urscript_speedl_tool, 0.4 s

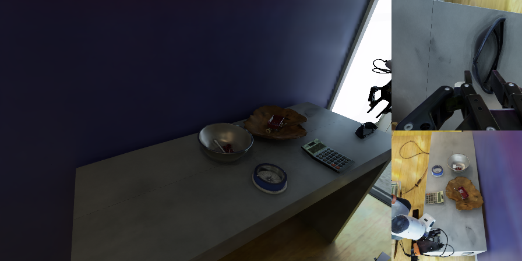R 721 361 692, -15 97 21, 56 26 -79, 30. Camera 458, -1 53 85, 100 1 0

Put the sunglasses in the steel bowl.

speedl(in_tool([0.004, 0.007, 0.072, 0.00, 0.01, 0.05]), a=5)
rq_move(169)
